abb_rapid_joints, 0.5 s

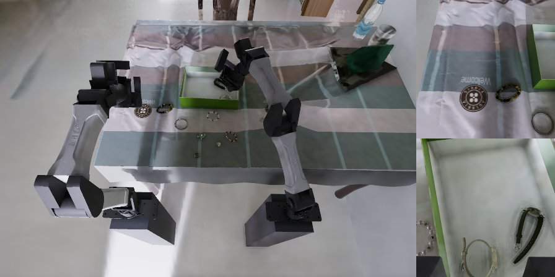R joints 19 150 154 -69 -23 -50, 522 -83 105, 25 50 -83, 95 -29 11, 22. L joints 0 72 71 -41 1 0, 337 302 234, 75 -2 -66, -2 -100 1, 74. Camera -181 8 886, 49 1 -87, 2 -100 0
T_ROB_R: MoveAbsJ [19.4,149.5,154.3,-69.3,-22.8,-50.1], vmax, fine, tool0;
T_ROB_R: g_MoveTo 21.8;
T_ROB_L: MoveAbsJ [0.1,72.0,71.2,-40.9,0.9,0.3], vmax, fine, tool0;
T_ROB_L: g_MoveTo 73.6;

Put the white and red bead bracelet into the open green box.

T_ROB_R: MoveAbsJ [27.6,121.6,112.8,-62.8,-3.2,-10.0], vmax, fine, tool0;
T_ROB_R: g_MoveTo 43.6;
